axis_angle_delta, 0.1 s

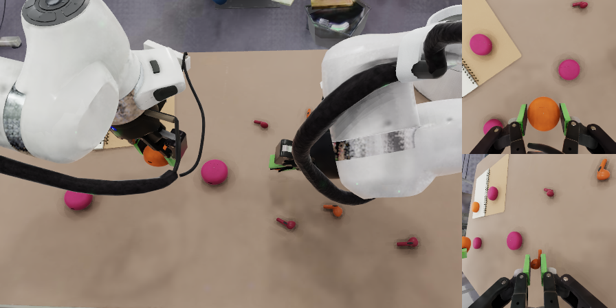R 464 14 59, 37 65 -67, 20 -75 -63, 17. L 448 213 105, 20 -7 -98, -38 -92 -1, 49. Camera -12 18 694, 61 10 -78, 7 -99 -8

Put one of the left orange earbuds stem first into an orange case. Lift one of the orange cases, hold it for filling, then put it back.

right position: -0.3 -0.1 0.5; rotation: 0.34 0.66 -0.67 19.6; gripper: 0.0
left gripper: 0.9
